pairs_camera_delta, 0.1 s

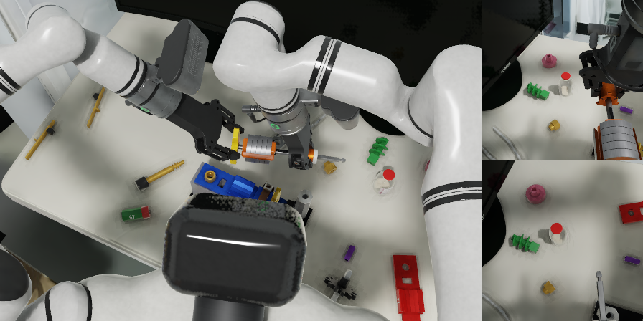R 107 -10 834, 30 36 89, -13 93 -33, 24. L -13 -31 827, 66 39 64, -12 90 -42, 40. Camera 981, 0 -42 -91

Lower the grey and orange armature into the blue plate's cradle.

R: position x=-9 y=-1 z=+0 rotation rx=+0.2 ry=-1.3 rz=-0.2 grip=-24 | L: position x=+0 y=+0 z=+0 rotation rx=+0.0 ry=-0.1 rz=+0.0 grip=-40
